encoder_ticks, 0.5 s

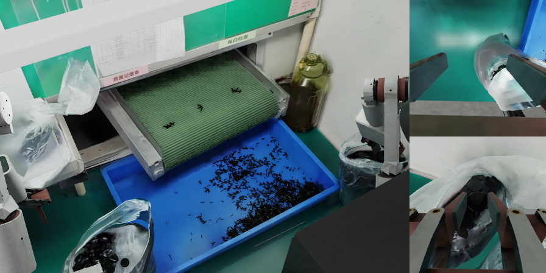R joints 114 -112 -83 -121 -67 121 26, 316 -413 203, -1 -49 -87, -95 -26 15, 31. L joints -128 -89 99 -113 -14 150 -20, 473 407 293, 0 -2 -100, 2 -100 2, 78. Camera -44 300 1014, 58 -33 -75, -49 -87 0
3350,774,1102,671,1280,3430,2347,31,591,1033,3179,758,1884,3753,1816,78

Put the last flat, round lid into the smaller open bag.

3350,774,1102,671,1280,3430,2347,43,591,1033,3179,758,1884,3753,1816,78
